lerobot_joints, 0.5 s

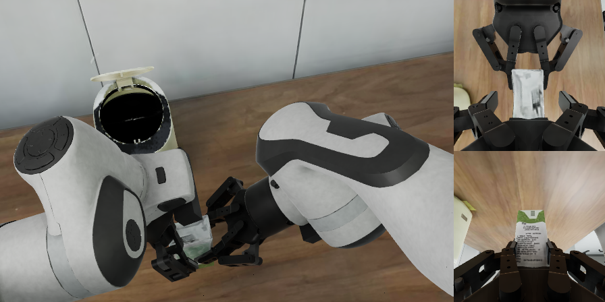R joints 30 -15 -17 -157 68 131 5, 361 -32 122, 0 77 -64, -100 1 1, 35. L joints -22 -20 -7 -152 -33 138 40, 360 -5 156, 0 -38 -93, -100 0 0, 85. Camera 5 10 1006, 49 -11 -87, -21 -98 0
{"right_j1.pos": 29.8, "right_j2.pos": -14.8, "right_j3.pos": -17.3, "right_j4.pos": -157.0, "right_j5.pos": 67.6, "right_j6.pos": 131.1, "right_j7.pos": 5.3, "right_grip.pos": 42, "left_j1.pos": -21.8, "left_j2.pos": -19.8, "left_j3.pos": -7.1, "left_j4.pos": -151.6, "left_j5.pos": -33.4, "left_j6.pos": 138.1, "left_j7.pos": 40.3, "left_grip.pos": 99}

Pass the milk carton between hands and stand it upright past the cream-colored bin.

{"right_j1.pos": 29.9, "right_j2.pos": -14.7, "right_j3.pos": -17.4, "right_j4.pos": -156.9, "right_j5.pos": 67.7, "right_j6.pos": 131.1, "right_j7.pos": 5.1, "right_grip.pos": 42, "left_j1.pos": -21.8, "left_j2.pos": -19.2, "left_j3.pos": -7.4, "left_j4.pos": -151.0, "left_j5.pos": -33.6, "left_j6.pos": 137.8, "left_j7.pos": 40.1, "left_grip.pos": 42}
